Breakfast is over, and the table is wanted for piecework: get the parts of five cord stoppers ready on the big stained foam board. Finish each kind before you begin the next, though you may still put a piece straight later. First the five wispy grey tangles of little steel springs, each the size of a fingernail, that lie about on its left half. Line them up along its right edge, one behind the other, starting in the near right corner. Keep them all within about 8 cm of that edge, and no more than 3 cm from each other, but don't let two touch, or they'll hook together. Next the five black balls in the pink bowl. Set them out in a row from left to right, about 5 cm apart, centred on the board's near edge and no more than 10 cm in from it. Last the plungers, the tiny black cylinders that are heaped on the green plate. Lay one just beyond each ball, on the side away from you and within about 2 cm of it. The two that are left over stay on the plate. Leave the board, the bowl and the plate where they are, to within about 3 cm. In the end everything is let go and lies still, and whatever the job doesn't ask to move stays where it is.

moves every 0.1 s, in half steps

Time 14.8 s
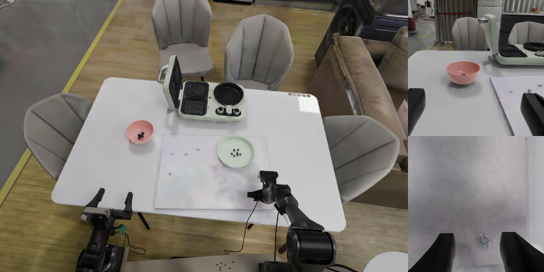C556 R566746341501596527600501494038 L426708331512507599599502487084

R402446527500486500500
R375458534500478500500
R355468539500468500500
R345476540500462498500
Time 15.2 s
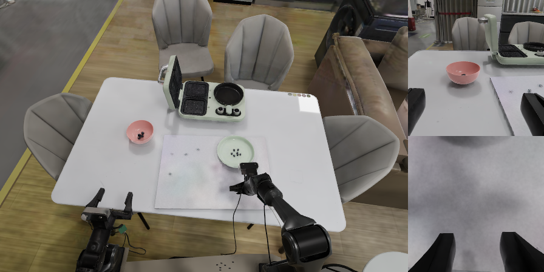C556 R546740348496596528600501508038 L426708331512507599599502487084

R343480540500458498500
R343480542500454498500
R343478542502452498500
R343476542502448498500
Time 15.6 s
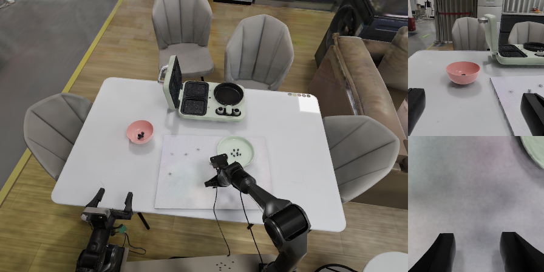C556 R523740354491596526595501530038 L426708331512507599599502487084

R341476541502448498500
R341474539502450500500
R343474536502454500500
R347472536502458502500
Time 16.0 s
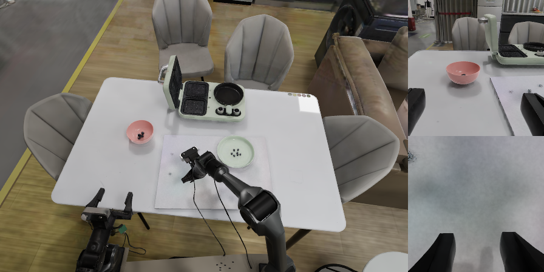C556 R494742364485597522582500557038 L426708331512507599599502487084

R360474531502466502500
R374472528504472504500
R397476519504482504500
R413476516504488504500
